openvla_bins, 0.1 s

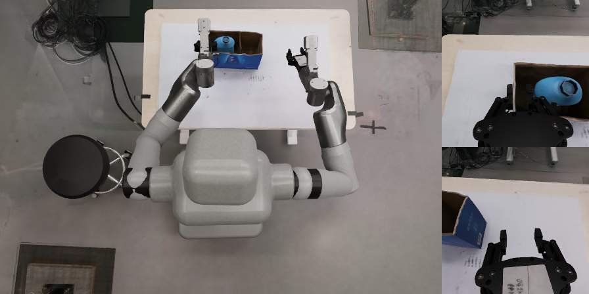R 293 -370 1171, -11 -75 65, 99 -13 2, 41. L -60 -420 1184, -3 -70 71, 100 -4 1, 19. Camera 1323, 1 -13 -99

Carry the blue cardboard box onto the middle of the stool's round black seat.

128 128 128 128 128 128 153 127 127 137 127 129 130 67
